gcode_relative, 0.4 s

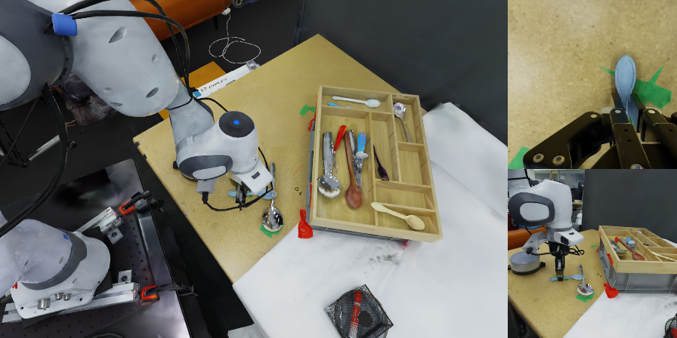R 461 29 10, 0 0 -100, 48 88 0, 14. Camera 348 -286 791, 20 42 -88, 90 -43 0

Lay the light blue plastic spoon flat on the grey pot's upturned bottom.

G91 G1 X-19.2 Y9.2 Z0.0 A0.0 B0.0 C0.0 S12.9
